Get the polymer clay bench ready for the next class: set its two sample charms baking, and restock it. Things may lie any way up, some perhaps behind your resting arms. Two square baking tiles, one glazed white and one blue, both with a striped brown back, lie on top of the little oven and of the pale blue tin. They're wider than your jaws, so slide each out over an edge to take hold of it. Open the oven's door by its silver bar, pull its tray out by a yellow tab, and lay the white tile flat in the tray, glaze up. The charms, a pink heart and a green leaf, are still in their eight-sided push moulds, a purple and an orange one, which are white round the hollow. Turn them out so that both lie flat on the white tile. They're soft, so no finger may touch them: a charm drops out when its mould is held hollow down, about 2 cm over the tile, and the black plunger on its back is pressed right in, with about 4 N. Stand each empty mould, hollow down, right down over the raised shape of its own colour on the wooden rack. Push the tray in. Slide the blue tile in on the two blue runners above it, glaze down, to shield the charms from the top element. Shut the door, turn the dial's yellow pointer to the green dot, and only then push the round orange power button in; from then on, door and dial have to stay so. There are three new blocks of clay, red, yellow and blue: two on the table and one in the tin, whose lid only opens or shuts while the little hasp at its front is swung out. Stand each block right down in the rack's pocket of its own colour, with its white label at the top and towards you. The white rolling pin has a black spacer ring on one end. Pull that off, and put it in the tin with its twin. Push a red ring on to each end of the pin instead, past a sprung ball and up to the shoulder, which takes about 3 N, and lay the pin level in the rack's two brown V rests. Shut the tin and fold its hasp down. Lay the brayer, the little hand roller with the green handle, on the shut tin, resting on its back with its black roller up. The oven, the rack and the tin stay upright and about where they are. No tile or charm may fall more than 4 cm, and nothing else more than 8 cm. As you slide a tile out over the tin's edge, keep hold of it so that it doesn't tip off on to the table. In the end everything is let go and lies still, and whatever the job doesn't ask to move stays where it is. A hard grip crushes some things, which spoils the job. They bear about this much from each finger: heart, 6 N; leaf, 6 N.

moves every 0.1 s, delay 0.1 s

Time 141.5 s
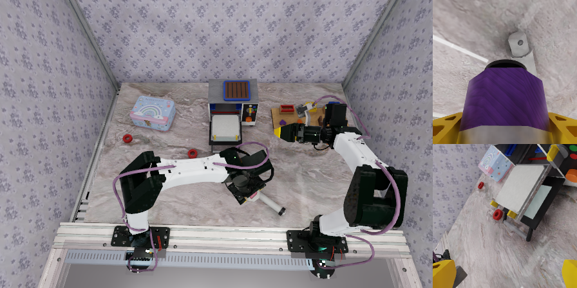C558 R539685371409532528542577548082 L519710329529595505585472545052

R479482471495492511500 L500469526531507501490
R489487482499495506500 L501468526532507501490
R494489490500496503500 L503466527532507501490
R495490490500497502500 L504465527533507500490
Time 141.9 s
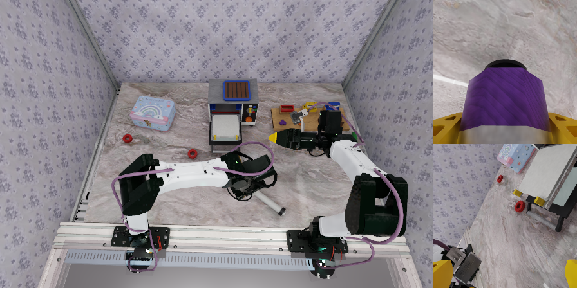C558 R537684368407528525537580548083 L518708334525593526590468529052

R495490491500497502500 L504466528533507500490
R495490491500497502500 L503466528533507500490
R495490491500497502500 L501468527533506500490
R495490491500497502500 L500469526533506501490
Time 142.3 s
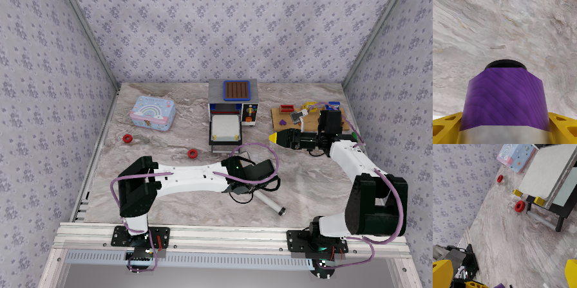C558 R537684368407528525537580548083 L519704339525586545593466514052

R495491491500497502500 L501467526533506501490
R496493492499497502500 L502465526533506500490
R498496495 L503463526533506500490
R499498498 L503462525533506499490
